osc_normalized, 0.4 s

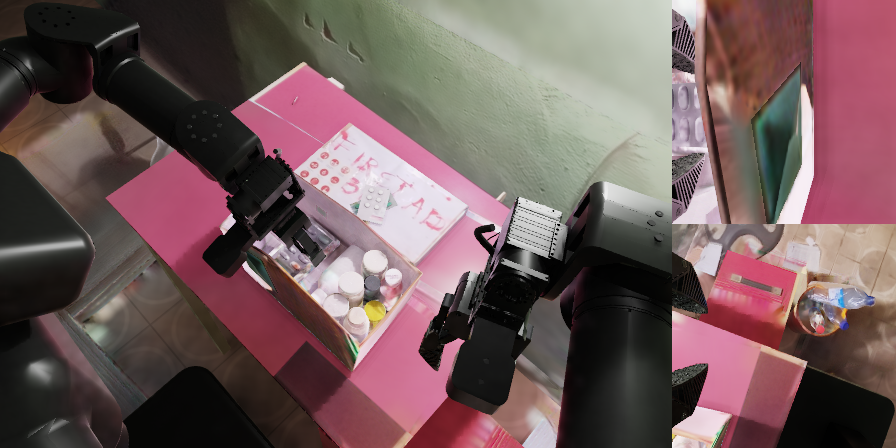R 372 -315 217, -18 -8 -98, -38 93 -1, 44. L 405 36 33, 20 2 -98, -4 100 1, 66. Camera 150 -336 876, 34 37 -86, 72 -70 -1

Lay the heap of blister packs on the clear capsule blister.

[0.000, 0.000, 0.000, 0.000, 0.000, 0.000, 0.06, 0.086, -0.016, 0.509, 0.001, -0.005, 0.080, -0.38]
